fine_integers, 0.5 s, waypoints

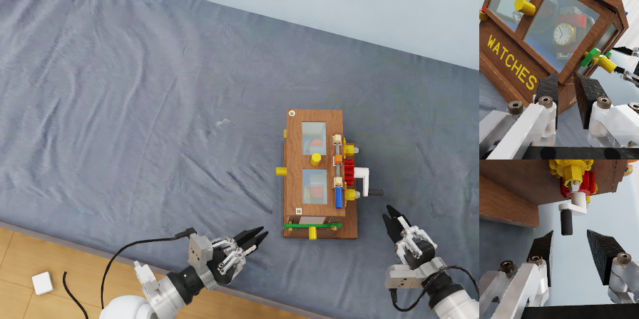R 472 -118 136, 71 66 -23, 30 1 95, 31. L 380 101 113, 77 -64 -1, -55 -67 50, 15. Camera 85 59 1417, 31 9 -95, 27 -96 0
47228,-11803,13645,10729,19259,16562,3097,38008,10098,11336,17891,-1491,14607,1520

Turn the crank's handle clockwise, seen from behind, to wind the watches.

48206,-12241,13459,9550,19646,16621,3138,38051,10179,11344,17893,-1500,14607,1536
